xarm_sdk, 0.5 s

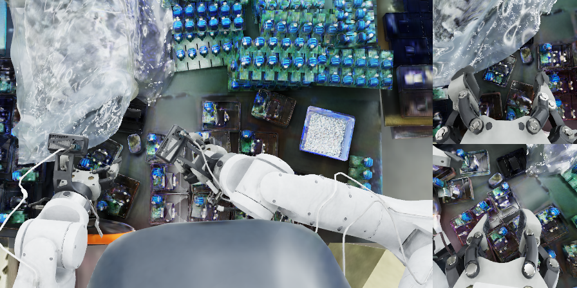R 341 43 124, 41 59 -69, 82 -57 0, 49. L 342 236 107, 70 -11 -71, -15 -99 0, 93. Camera 189 -17 1010, 18 -1 -98, -7 -100 0
right.set_servo_cartesian([340.9, 42.8, 124.0, -179.6, -46.3, 54.8])
right.set_gripper_position(349)
left.set_servo_cartesian([341.9, 236.5, 107.4, 179.8, -44.8, -8.5])
left.set_gripper_position(658)

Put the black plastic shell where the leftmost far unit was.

right.set_servo_cartesian([348.3, -26.3, 126.7, -180.2, -51.2, 54.8])
right.set_gripper_position(356)
left.set_servo_cartesian([390.5, 199.6, 98.8, 179.8, -36.0, -10.8])
left.set_gripper_position(656)
